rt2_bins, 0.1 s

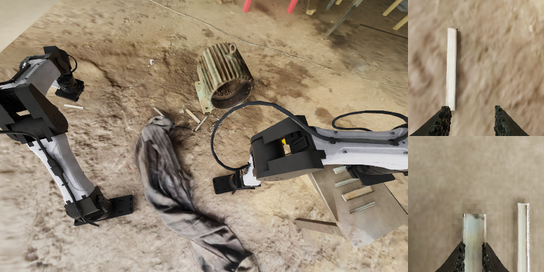R -43 -575 248, 3 -48 -88, -100 -4 -2, 14. L 530 418 64, 24 39 -89, 94 -32 11, 37. Camera -43 -46 651, 41 -18 -90, -20 -97 10

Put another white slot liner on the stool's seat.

0 128 128 128 128 128 128 255 128 128 128 128 128 128 156
